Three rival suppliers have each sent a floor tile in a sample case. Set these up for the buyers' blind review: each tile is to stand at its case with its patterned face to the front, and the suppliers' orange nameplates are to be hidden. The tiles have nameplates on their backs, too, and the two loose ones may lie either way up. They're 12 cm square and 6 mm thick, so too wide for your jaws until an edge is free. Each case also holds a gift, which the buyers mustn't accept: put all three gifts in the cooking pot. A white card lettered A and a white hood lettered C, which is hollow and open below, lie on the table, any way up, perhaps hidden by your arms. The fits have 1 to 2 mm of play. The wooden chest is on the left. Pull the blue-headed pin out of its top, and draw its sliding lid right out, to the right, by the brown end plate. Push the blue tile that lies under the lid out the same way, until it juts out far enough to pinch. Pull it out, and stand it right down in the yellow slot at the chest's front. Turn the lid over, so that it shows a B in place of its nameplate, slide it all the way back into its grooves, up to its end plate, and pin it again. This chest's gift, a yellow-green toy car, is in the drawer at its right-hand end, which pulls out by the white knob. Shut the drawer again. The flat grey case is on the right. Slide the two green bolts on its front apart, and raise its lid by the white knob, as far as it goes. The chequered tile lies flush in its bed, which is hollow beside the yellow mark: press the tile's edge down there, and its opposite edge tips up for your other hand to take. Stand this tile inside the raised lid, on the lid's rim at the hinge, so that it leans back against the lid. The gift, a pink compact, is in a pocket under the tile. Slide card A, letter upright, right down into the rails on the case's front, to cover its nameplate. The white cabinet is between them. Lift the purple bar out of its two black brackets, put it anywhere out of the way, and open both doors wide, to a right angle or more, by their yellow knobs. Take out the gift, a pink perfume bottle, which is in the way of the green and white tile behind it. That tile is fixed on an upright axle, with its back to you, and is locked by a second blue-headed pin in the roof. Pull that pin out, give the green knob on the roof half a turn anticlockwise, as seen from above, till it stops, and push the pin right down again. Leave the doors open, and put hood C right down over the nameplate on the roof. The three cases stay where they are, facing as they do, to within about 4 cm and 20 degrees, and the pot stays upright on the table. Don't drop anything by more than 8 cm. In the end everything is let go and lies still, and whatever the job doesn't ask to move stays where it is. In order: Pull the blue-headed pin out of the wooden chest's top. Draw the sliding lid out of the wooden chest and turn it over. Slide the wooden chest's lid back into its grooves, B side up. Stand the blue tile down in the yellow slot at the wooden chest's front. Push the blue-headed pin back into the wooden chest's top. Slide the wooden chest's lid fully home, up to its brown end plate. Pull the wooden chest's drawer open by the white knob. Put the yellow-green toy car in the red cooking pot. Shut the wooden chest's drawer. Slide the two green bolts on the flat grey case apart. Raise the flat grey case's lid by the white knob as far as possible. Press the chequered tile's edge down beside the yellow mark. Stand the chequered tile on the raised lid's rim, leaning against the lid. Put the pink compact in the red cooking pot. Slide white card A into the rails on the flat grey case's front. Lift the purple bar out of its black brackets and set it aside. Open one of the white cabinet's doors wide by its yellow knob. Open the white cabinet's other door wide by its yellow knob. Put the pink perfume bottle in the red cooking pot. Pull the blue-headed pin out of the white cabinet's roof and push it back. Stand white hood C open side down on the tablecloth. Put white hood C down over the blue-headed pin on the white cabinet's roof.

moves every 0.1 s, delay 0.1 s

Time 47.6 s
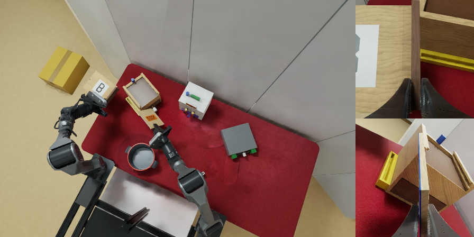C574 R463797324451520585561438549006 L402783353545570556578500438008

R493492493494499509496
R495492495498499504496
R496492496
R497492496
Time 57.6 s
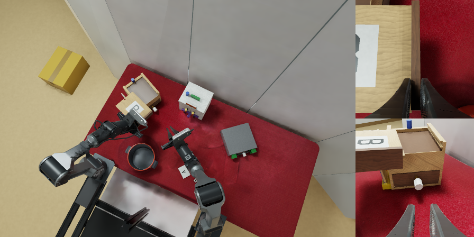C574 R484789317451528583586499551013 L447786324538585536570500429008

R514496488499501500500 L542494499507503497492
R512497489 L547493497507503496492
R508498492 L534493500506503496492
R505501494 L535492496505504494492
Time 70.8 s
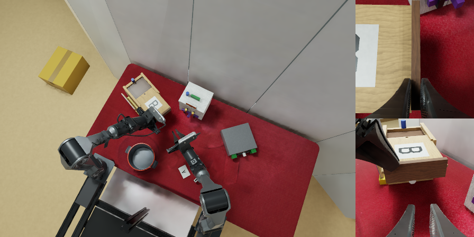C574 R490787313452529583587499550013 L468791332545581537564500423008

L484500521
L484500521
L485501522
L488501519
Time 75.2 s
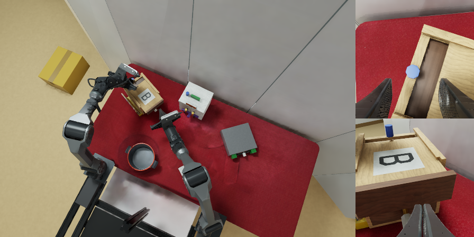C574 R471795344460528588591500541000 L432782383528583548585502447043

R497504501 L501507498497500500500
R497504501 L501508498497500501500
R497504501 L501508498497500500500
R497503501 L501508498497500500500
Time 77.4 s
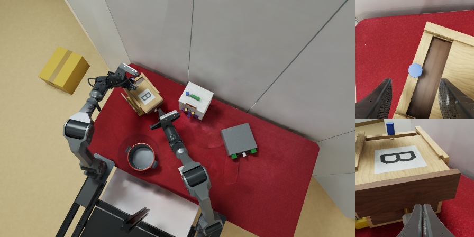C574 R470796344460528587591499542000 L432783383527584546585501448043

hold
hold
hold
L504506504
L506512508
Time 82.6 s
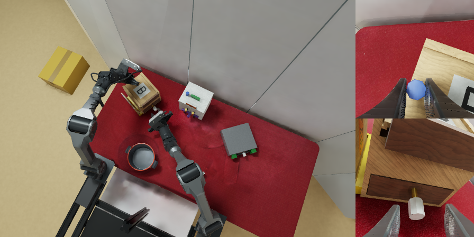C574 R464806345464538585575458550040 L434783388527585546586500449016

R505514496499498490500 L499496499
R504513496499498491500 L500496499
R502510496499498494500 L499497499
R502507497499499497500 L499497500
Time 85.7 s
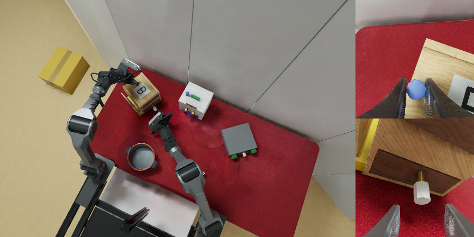C574 R465811344466543584568449553040 L434783388527585546586500449016

L499497500
R498502507 L497498499
R495504514 L496500498
R495503513 L497500498
R496501514501499500500 L498500498
R497501514 L498499499
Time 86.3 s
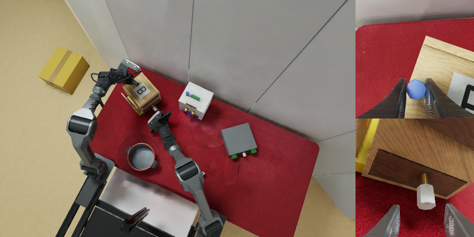C574 R464813346466543583567449554040 L434783387527585545586500449016

R496501515 L498499500
R497500513 L498498501
R498500512 L498498501
R498499511 L498498501
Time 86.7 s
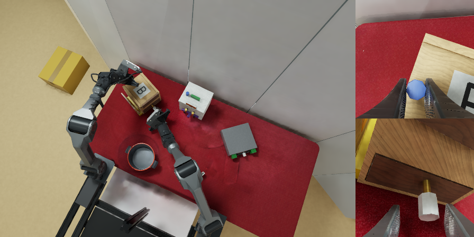C574 R462815350465543583567449554040 L434784387527585545586500448016

R498499511 L498498501
R498499511 L499497501
R500498509 L499497501
R501497506 L499497501
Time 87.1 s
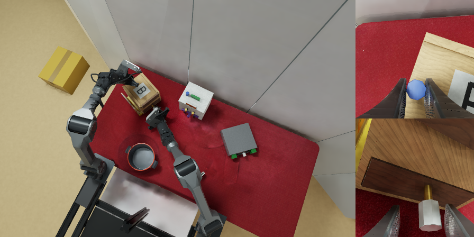C574 R461816352465543583567449554040 L434784387527585545586500448016

R502496504 L499497501
R501496504501500500469 L499497501
R501495504501500500469 L499497501
R501496503500500500483 L499497501
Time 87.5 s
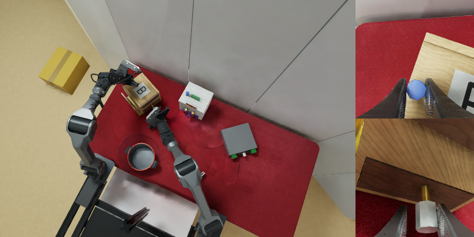C574 R462816353465543584567449554023 L434784387527585545586500449016

R500498502500499500490 L500498501
R499498501500499500490
R499498501500499500490
R500498502
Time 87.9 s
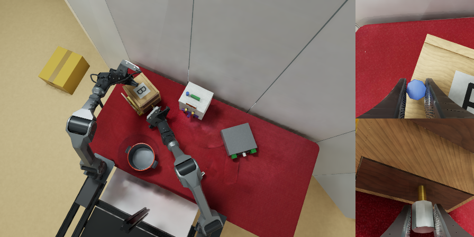C574 R462816353465543584567449554019 L434784387527585546586500449016

R500498502
R500498501
R500498501
R500498502
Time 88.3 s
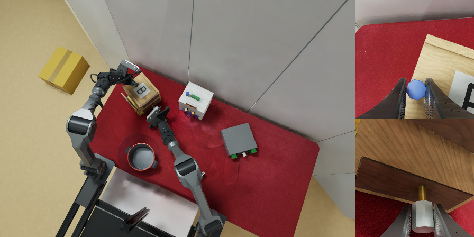C574 R462816353465543583567449554019 L434783387527585546586500449016

R500498502
R500498501
R500498501
R500498502
R500498502
R500498501
R500498501
R500498502
R500498501 L500501500
R500498501 L499503501
R500498502 L499505501
R500498502 L499508501
R500498501 L499511500
R500498501 L499513500
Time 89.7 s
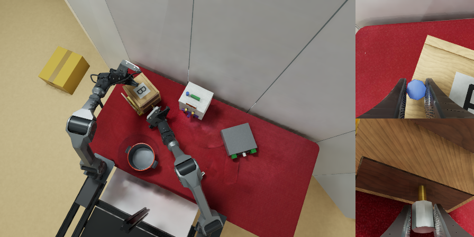C574 R462816353465543583567449554019 L434784388527584547586500449016

R500498502 L499513500
R500498501 L499514500
R500498502 L499515500
R500498502 L499514500
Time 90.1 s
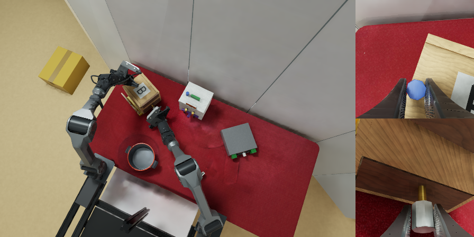C574 R462816353465543583567449554019 L434786388528584547586501449016

R500498501 L499511500
R500498501 L499509500
R500498502 L499508500
R500498501 L499508500
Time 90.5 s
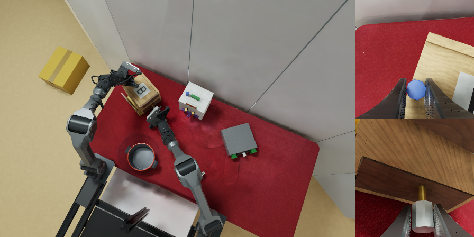C574 R462816353465543583567449554019 L434787388528584547586501449016

R500498501 L499507499
R499498501 L499505500
R500498502 L499505500
R500498502 L499504500
R500498502 L499504500
R500498501 L499504500
R500498501 L499504500
R500498502 L499504500
R500498502 L500504500
R500498501 L500503500
R500498501 L499503500
R500498502 L499503500
R500498501 L500503500
R500498501 L500503500
R500498501 L499503500
R500498502 L499503500
R500498501 L500503500
R500498501 L499503500
R500498501 L499506500
R500498502 L500509500
R500498502 L499511500
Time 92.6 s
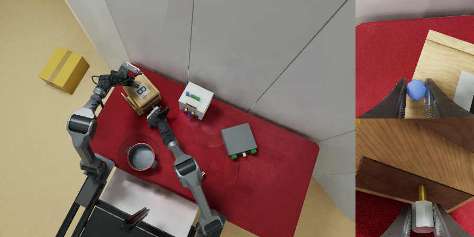C574 R462816353465543583567449554019 L434789387527584546586500449016

R500498501 L499511500
R500498501 L499507500
R500498501 L500504500
R503498498 L499502500500500500514
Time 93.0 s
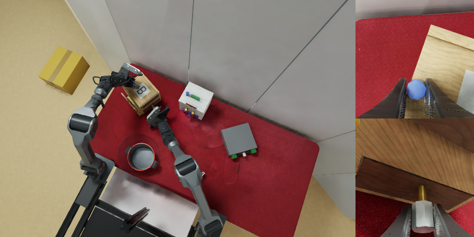C574 R462816353465543583567449554019 L434791387527584546586500449016

R506499493 L499502500500500500514
R513499484 L498496498500500500510
R519500476 L497492495
R523500471 L499483486499502501540
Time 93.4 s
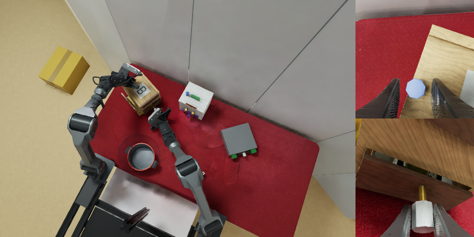C574 R464816350465543583567449554019 L433791388527584546586500449029

R525500469 L502475478499505502540
R524500470 L511475470499510505527
R523500471 L518479464498515507507
R516500480 L517487470498513506500
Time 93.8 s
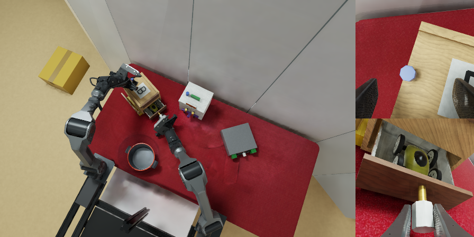C574 R472816341465543583567449554019 L434785382528585545583502444070

R511500485 L518490468498515507500
R509499488 L519490465498517508500
R507499490 L517491469499515507500
R504499494 L517490466499516507500
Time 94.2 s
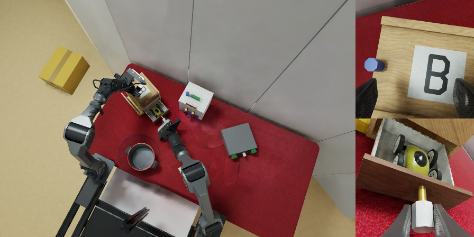C574 R476816336465543583567449554019 L440781373529587539573506432071

R501499497 L517490463499518508500
R501499498 L513492468499516507500
R501499498499500500516 L512491465499517508500
R501499498499500500516 L512490461499518509500
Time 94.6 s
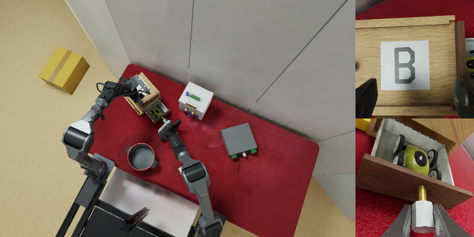C574 R477816335465543583567449554021 L446779364530589533560509421071

R500499498500500500511 L509492468499515508500
R502495495 L507492465499516509500
R503492491 L506491461500518510500
R503491493 L504492468500515508500
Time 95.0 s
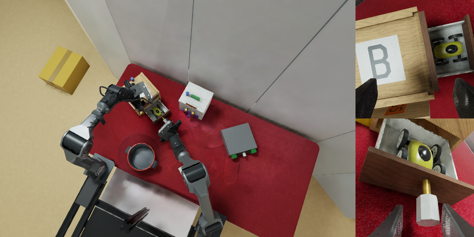C574 R478817334465545582566449555034 L449776354528592528545513412071

R505486491501502504500 L503491466500516508500
R507484487501503507500 L502491461500518509500
R505486490501502506500 L500493469500514508500
R506489493500504510500 L498493467500516509500
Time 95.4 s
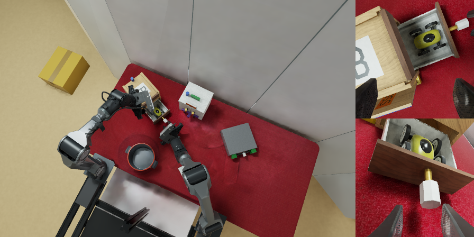C574 R479816329465545582569453555034 L452773344526594523527516405071

R506490495499506514500 L496492463500518510500
R507492495498507518500 L496491460501521512500
R508493496497508520500 L495492462501522512500
R509493497497509521500 L499500478501522513500
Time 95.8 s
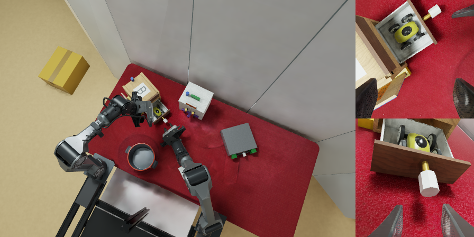C574 R481816326465544583578466552034 L452771333522596519507518402071

R508495497497509522500 L503507492501522513500
R508496497497508521500 L509515507502523513500
R508497497497507519500 L513521516502523513500
R506500497497506515500 L515526520501523513500
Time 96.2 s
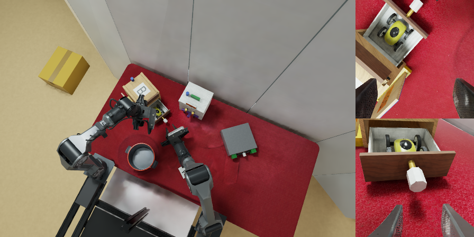C574 R484815325464539585589488544034 L455774331514598516481519404071

R504501497498504511500 L516528521501523512500
R502501498499502506500 L516530520500523512500
R502500499 L516531519500523512500
L515531518500523511500
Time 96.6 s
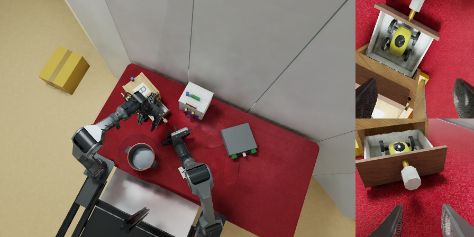C574 R485815325464538585592499540034 L460784339506599513456514412071

L512529515500521510500
L509522511500516508500
L508518509500514507500
L507515507501512506500
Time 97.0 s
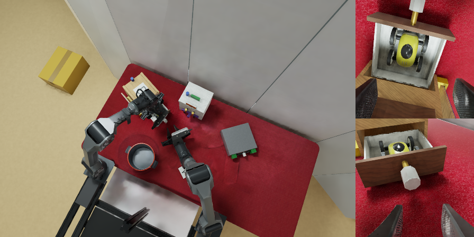C574 R485815325464538585592500539034 L464794344499599511437508422071

L505514506501511505500
L504512504500509504500
L504509504500507504500
L503505503501506503500
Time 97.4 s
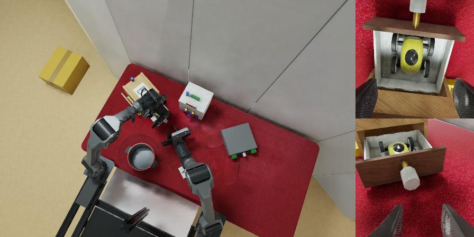C574 R485815325463537585592500540034 L466799346496599510430505429071

L502505503501505503500
L503506503501506503500
L503507503500506503500
L503506502500506503500
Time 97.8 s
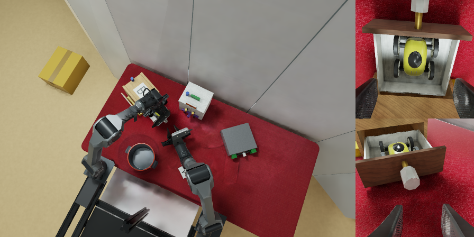C574 R485815325464537585592500540034 L466801347495599510427503432071

L502503501501504502500
L501500500501503502500
hold
hold
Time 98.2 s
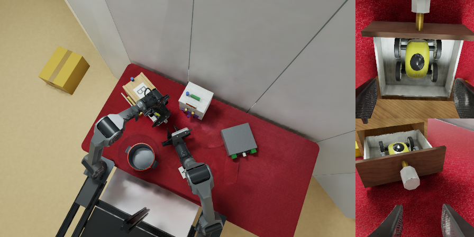C574 R485815325464537585592500540034 L467802347494599510425502434071

hold
L500506499
L500514499500502502500
L499524499499501503500
L498531498498501503500
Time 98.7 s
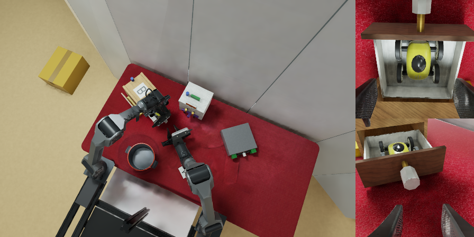C574 R485815325464537585592500540034 L467804348493599511424502436071

L497530499
L496527500
L496520500
L496516500
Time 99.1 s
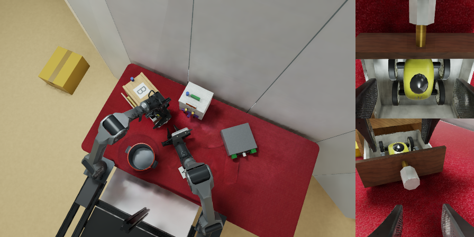C574 R485815325464537585592500540034 L467814347492599509423500437071

L496509500
L496505500
L496503500500499501469
L495502500500499501469
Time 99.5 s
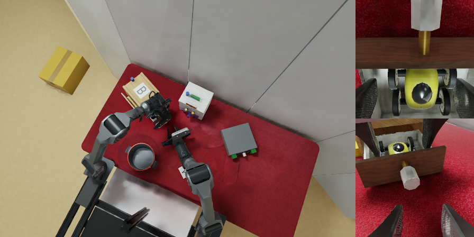C574 R485815325464537585592500540034 L467816348493599510422501437064

L495502499500499501483
L495502499499499502484
L495502499499499502484
L495502499499499501484
L496502499
L496502499
L497497498
L497491498
L498479496
L499466494
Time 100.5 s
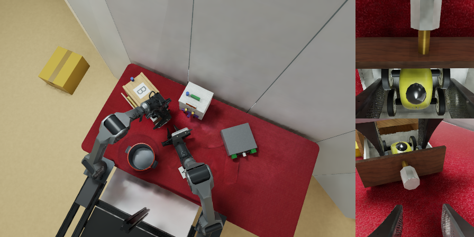C574 R485815325464537585592500540034 L467816348492599510422500437056

L501459481500498500490
L504458469500497499490
L503468458499496498490
L499478454497494499490
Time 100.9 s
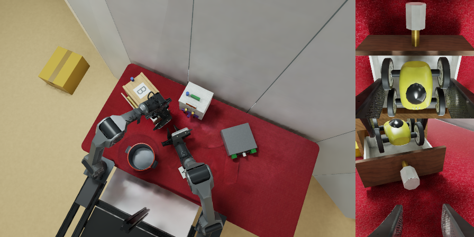C574 R485815325464537585592500540034 L469804343493599511423502437056

L496485452497494499490
L496489464497494499490
L494490464498494498490
L493490461498494498490
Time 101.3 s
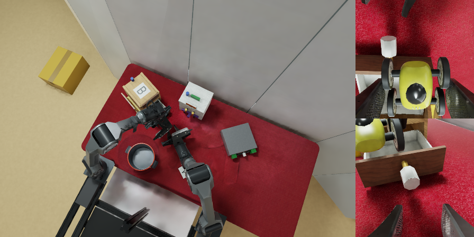C574 R485815325464537585592500540034 L468800330494599509425501433056

L493489456498494497490
L496491465498495497490
L493492466498495497490
L489493463498494497490
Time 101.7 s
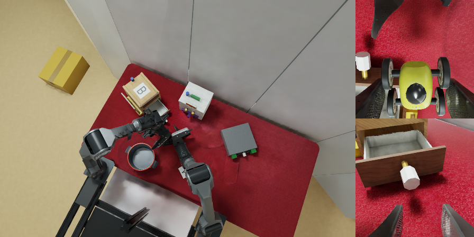C574 R485815325464537585592500540034 L466797318494600507428501430056

L486493458498493497490
L490494467498494497490
L488495468498494497490
L484496465498494497490
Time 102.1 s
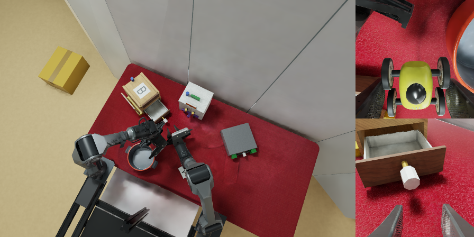C574 R485815325464537585592500540034 L462796306496600505432501427056

L480497460497494498490
L484497469497494498490
L484499472498494498490
L483499474498494498490
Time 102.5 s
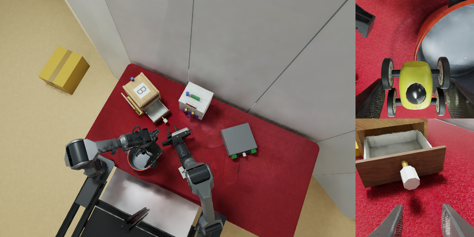C574 R485815325464537585592500540034 L456795296497600504435501424056

L483500475498495498490
L485500479498495498490
L488500482498496498490
L491500486498496499490
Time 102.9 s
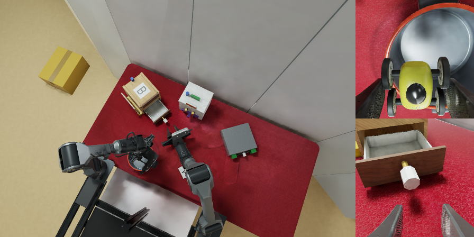C574 R485815325464537585592500540034 L451795289498600502438501421056

L492500488499497499490
L493500490499497499490
L493500491499497499490
L493500491499497499490
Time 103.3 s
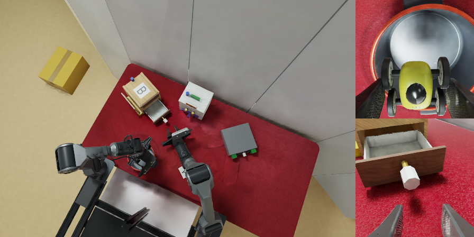C574 R485815325464537585592500540034 L449796286498600502439500420056

L493500491499497499490
L493500491498497499490
L495499493
L497499495
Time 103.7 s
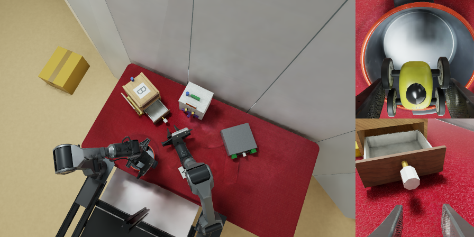C574 R485815325464537585592500540034 L447796284498600501441500420056

L499499496
L499499497
L499499497
L499499497
L498499497
L498499497
L499500497
L499500498
